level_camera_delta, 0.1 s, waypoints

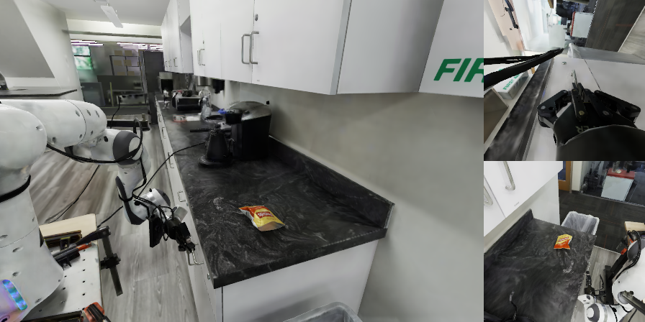R -181 632 710, 65 1 -76, -6 100 -4, 10. Camera 707, 1 36 93, 100 -2 0

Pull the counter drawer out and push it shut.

R507502505502496500522
